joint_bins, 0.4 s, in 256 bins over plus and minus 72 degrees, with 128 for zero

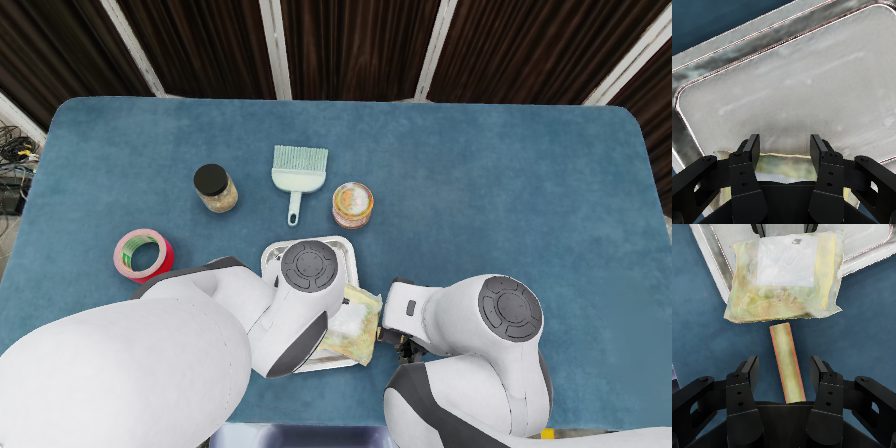R joints 57 -13 -44 -168 0 163 -108, 332 -124 89, 4 17 -98, 98 -22 0, 46. L joints -25 12 -5 -151 3 164 -156, 367 32 28, 0 -1 -100, 98 -20 0, 46. Camera 230 -2 849, 36 2 -93, 7 -100 1

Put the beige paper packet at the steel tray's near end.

128 128 128 128 128 128 128 139 119 129 134 131 124 126 129 138
